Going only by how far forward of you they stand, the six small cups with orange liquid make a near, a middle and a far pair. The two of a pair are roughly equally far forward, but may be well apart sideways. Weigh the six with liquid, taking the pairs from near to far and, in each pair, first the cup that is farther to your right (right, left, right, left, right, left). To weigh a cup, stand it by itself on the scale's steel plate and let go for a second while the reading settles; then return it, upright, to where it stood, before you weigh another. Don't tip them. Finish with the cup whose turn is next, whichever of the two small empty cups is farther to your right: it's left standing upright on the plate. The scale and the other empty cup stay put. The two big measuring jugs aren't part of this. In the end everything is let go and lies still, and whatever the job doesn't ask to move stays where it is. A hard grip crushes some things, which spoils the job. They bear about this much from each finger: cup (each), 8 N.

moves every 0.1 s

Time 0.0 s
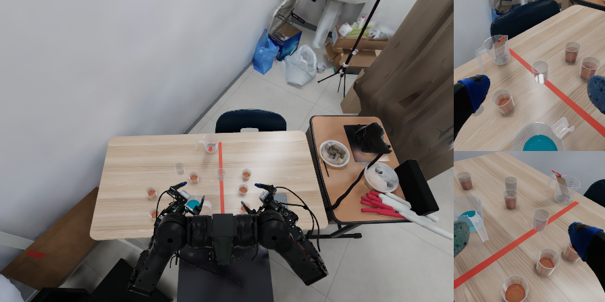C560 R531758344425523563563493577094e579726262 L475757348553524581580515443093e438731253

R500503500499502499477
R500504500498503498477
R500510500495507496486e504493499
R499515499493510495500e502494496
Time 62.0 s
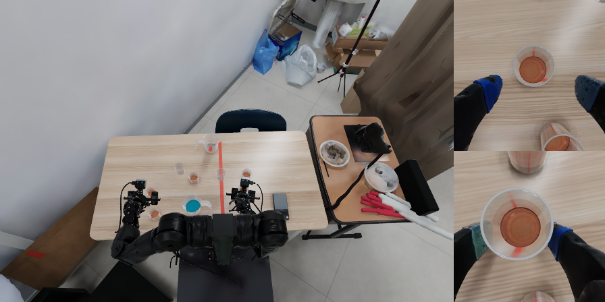C560 R531810366509577563599499487049e544752285 L412794357503577564600500495070e421729276

R500497504
R500497504
R501497504
R503493501
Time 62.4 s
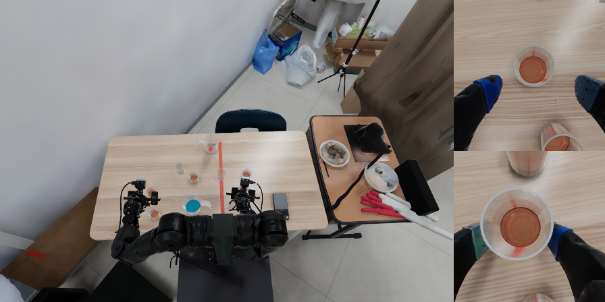C560 R531810367509577563599499487049e545752285 L412794357503577564600500495070e421729276

R506487498
R519485495
R530487490
R532490490
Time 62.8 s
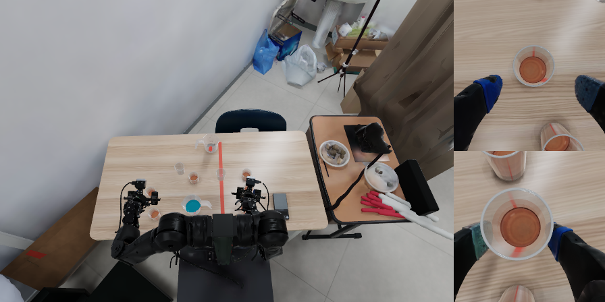C560 R539805365510577563599499486049e550751282 L412794357503577564600500495070e421729276

R531492491
R532493490
R538494489
R526496493
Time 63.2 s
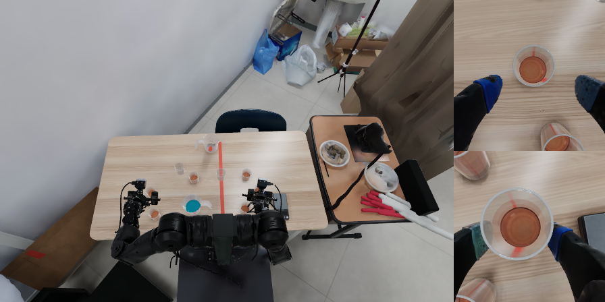C560 R552802362510577563599499486049e558748277 L412794357503577564600500495070e421729276

R526497493
R529497491
R539497489
R527497493
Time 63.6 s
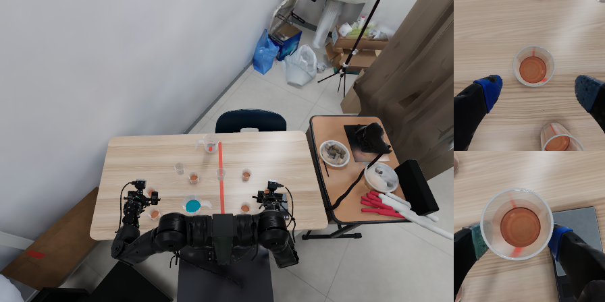C560 R564801359510577563599499486049e563745274 L412794357503577564600500495070e421729276

R524499493
R524501492
R528502490
R522502492
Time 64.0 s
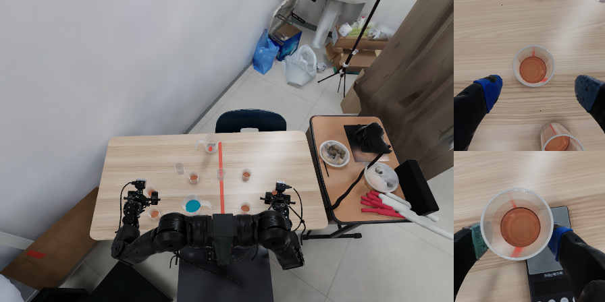C560 R573801357509576564599499487049e567743273 L412794357503577564600500495070e421729276

R517502494
R513504495
R509506495
R507507495
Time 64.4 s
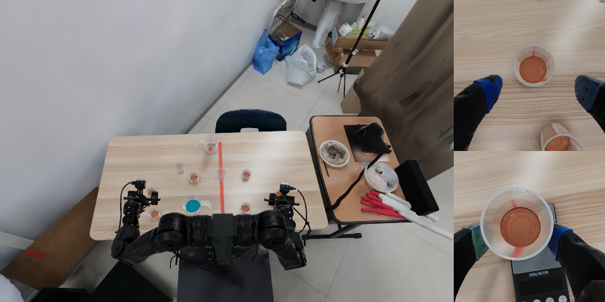C560 R577802356509577564599499487049e568742273 L412794357503577564600500495070e421729276

R507507495
R507506496
R506506497
R505504498
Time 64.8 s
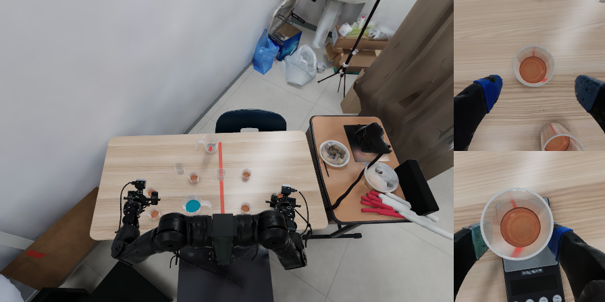C560 R579805355509577563599499486049e569742273 L412794357503577564600500495070e421729276

R504502499
R502499501
R501499501
hold
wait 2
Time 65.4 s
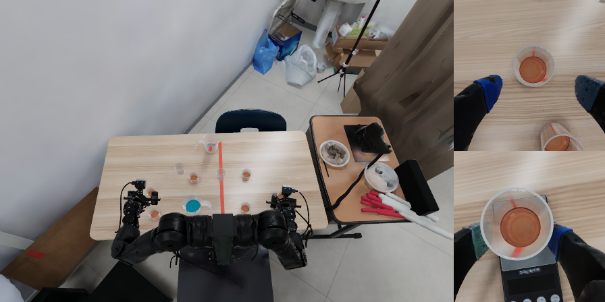C560 R580805354509577563599499486049e569742273 L412794357503577564600500495070e421729276

R501499501501500500524
R501499500500500500524
R500501499500500500514
hold
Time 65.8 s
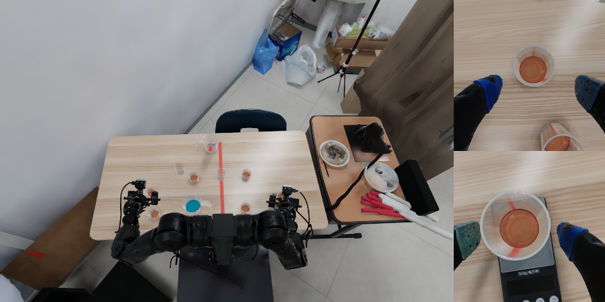C560 R580805355509577564599499486072e569742273 L412794357503577564600500495070e421729276

hold
hold
hold
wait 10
R500500500500500500475
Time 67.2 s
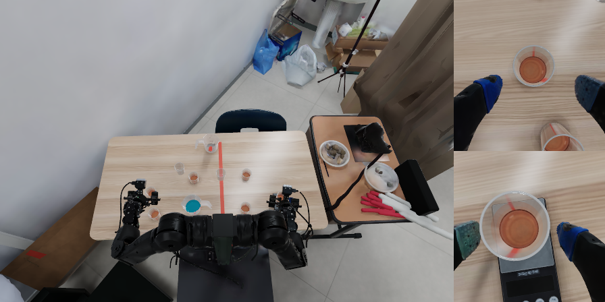C560 R580805355509576564599499486067e569742273 L412794357503577564600500495070e421729276

R500500500500500500475
R500500500500500500486
hold
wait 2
R497494502
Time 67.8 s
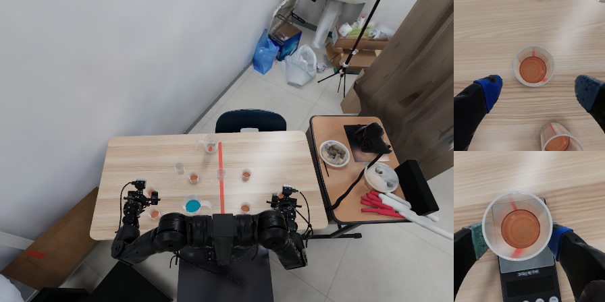C560 R580805355509577564599499486050e569742273 L412794357503577564600500495070e421729276

R494488503
R480487508
R470490511
R467494510
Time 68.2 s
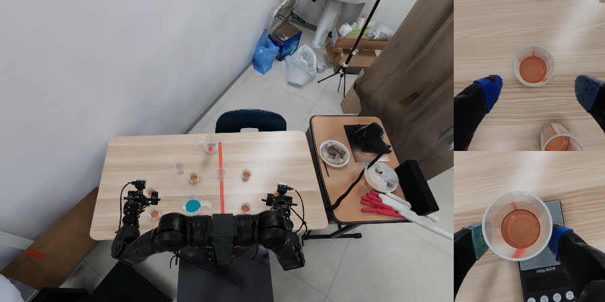C560 R572802356510577563599498486050e567743273 L412794357503577564600500495070e421729276

R467495512
R466497512
R460498513
R472498510
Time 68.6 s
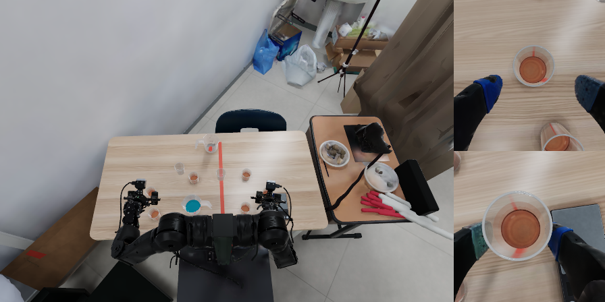C560 R560802359510577563599499486050e561747275 L412794357503577564600500495070e421729276

R473499510
R469501511
R460502512
R473502508
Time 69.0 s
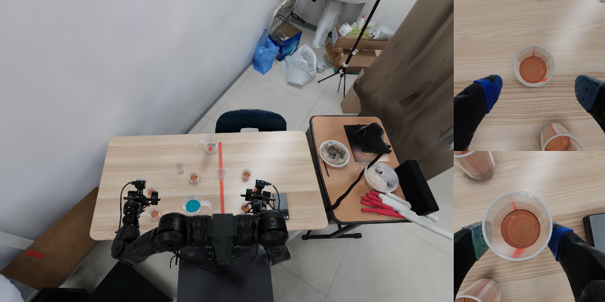C560 R547803362509577564599499487050e555749278 L412794357503577564600500495070e421729276

R475503508
R476505508
R472505508
R478503507
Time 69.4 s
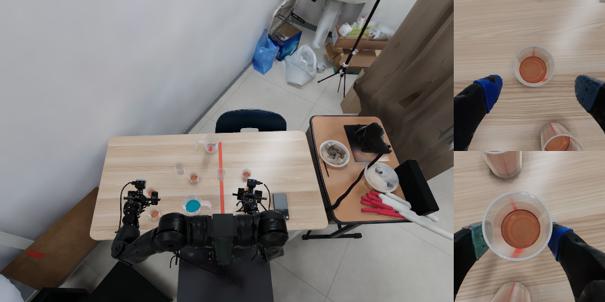C560 R538805364509577563599499487050e550751281 L412794357503577564600500495070e421729276

R484502507
R488503506
R493505505
R495505504
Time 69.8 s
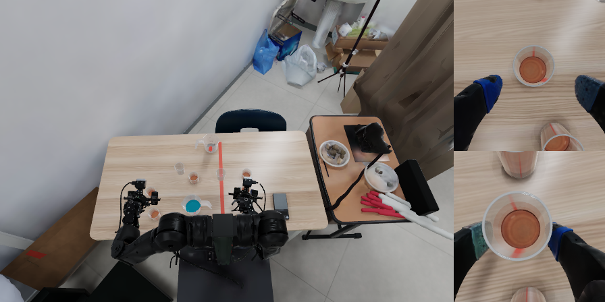C560 R534807366509577563599499487050e547752284 L412794357503577564600500495070e421729276

R495505504
R494504504
R494504504
R494503504
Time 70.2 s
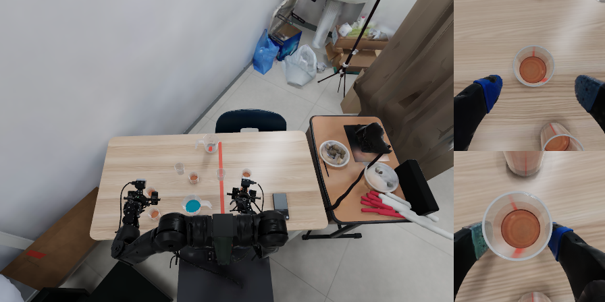C560 R532809367509576564599499487050e545752285 L412794357503577564600500495070e421729276

R497501503
R498501501
hold
hold
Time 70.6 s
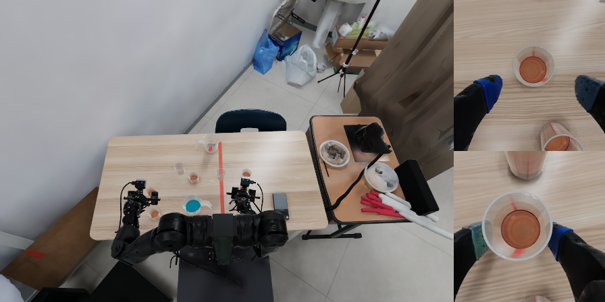C560 R532809367510576564599499486050e544752285 L412794357503577564600500495070e421729277

R499500500499500501521 L500504505
R499500500499500501521 L500508511
R499494499500500500513 L501514516
R499490498 L501519517
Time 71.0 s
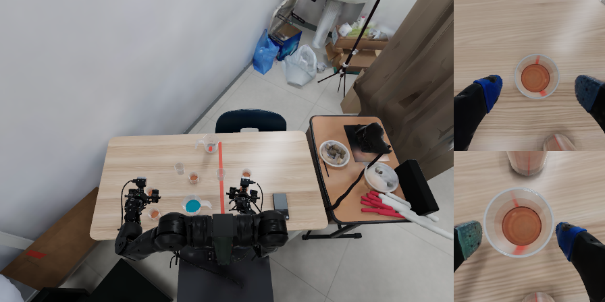C560 R531809367509577563599499486070e545752285 L411798362503577564600500495070e422732281

R499477494 L501514511
R500469489500499500500 L501505504
R500462491500497500500
R500463495500496500500
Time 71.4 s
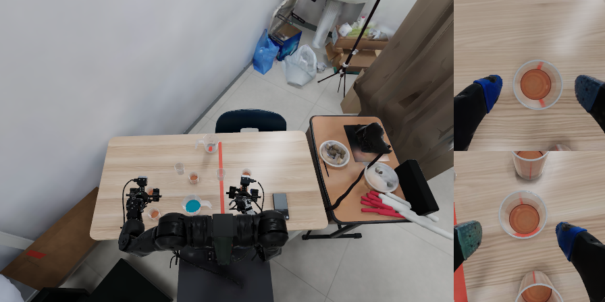C560 R531797363508578562599499489070e548751282 L411800363503577564600500496070e424735284

R501472498501497500500
R505480501500495500500
R508484503498493500500
R508488504499496500500e504500502
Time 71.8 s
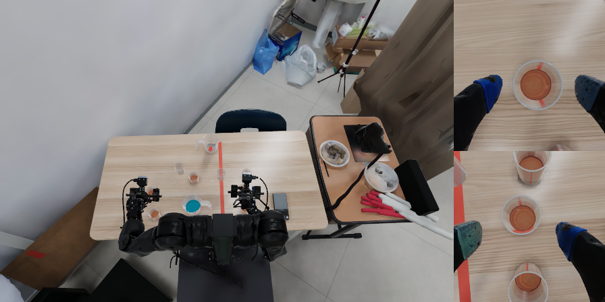C560 R532790363503579561600499496070e553751282 L411800363503577564600500496070e424735284

R508489509500496500500e502500505
R506492508498494501500
R508491510499494500500
R508491509500495500500
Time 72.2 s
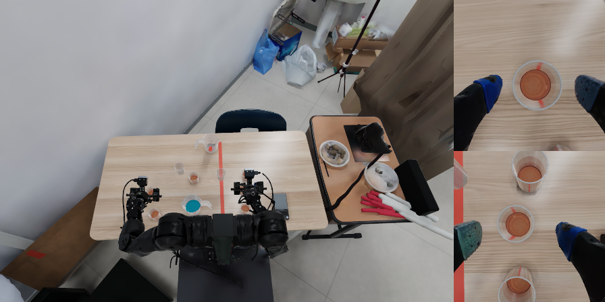C560 R534788366498581559600499504070e555751285 L411800363503577564600500496070e424735284

R505494506499497500500
R506495506500497500500
R505495506500496500500
R507496506499496499500
